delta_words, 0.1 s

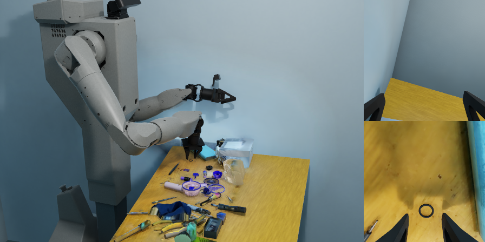R 45 859 1837, -10 98 18, 96 5 26, 38. L 242 568 1880, 95 5 -31, -28 -32 -90, 89. Camera 883, 0 34 94, 100 0 0

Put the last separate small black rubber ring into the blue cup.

R right 0 ccw 1 open 1 L right 0 tipaway 0 close 1
